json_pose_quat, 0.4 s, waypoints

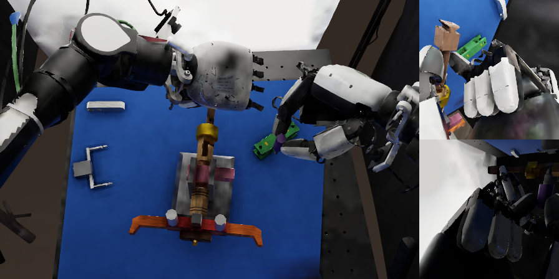R 449 -93 141, -32 94 -16, -95 -33 -3, 10, tips 47 91 64, 49 54 69, 27 75 4, 40 74 -11, 54 71 -26. L 548 6 92, -16 2 -99, -10 -100 -1, 9, tips 32 -92 68, 27 -58 71, 13 -73 13, 26 -76 -3, 41 -77 -15. Camera 174 17 684, 46 -1 -89, -2 -100 0
{"right": {"position": [0.449, -0.093, 0.141], "rotation": [0.386, -0.625, 0.434, 0.521], "gripper": 0.010, "thumb": [0.047, 0.091, 0.064], "index": [0.049, 0.054, 0.069], "middle": [0.027, 0.075, 0.004], "ring": [0.040, 0.074, -0.011], "little": [0.054, 0.071, -0.026]}, "left": {"position": [0.548, 0.006, 0.092], "rotation": [0.008, -0.995, 0.047, 0.083], "gripper": 0.009, "thumb": [0.032, -0.092, 0.068], "index": [0.027, -0.058, 0.071], "middle": [0.013, -0.073, 0.013], "ring": [0.026, -0.076, -0.003], "little": [0.041, -0.077, -0.015]}}

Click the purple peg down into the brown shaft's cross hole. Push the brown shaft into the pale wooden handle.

{"right": {"rotation": [0.385, -0.626, 0.434, 0.521], "gripper": 0.000}, "left": {"position": [0.543, 0.009, 0.092], "rotation": [0.006, -0.996, 0.048, 0.082], "gripper": 0.001, "index": [0.027, -0.057, 0.071]}}
